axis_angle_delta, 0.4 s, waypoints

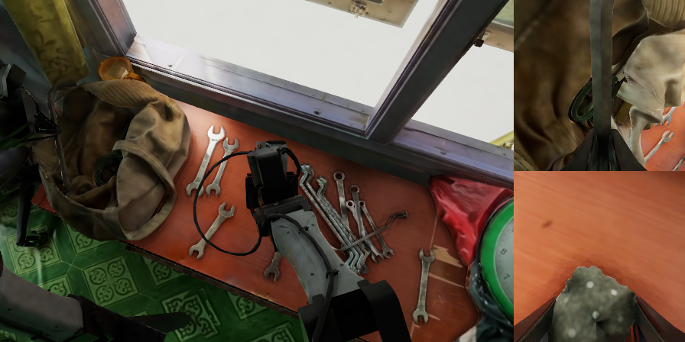R 394 43 17, 49 23 -84, 39 -92 -3, 47. L 300 436 173, 34 -26 -90, 56 -71 42, 10. Camera 147 -20 767, 33 12 -94, 34 -94 0

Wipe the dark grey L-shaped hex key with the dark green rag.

right position: 1.1 -0.7 0.2; rotation: -0.36 -0.53 -0.77 2.7; gripper: 0.4
left position: 0.1 -0.2 -1.2; rotation: -0.83 0.49 -0.27 2.6; gripper: 0.0
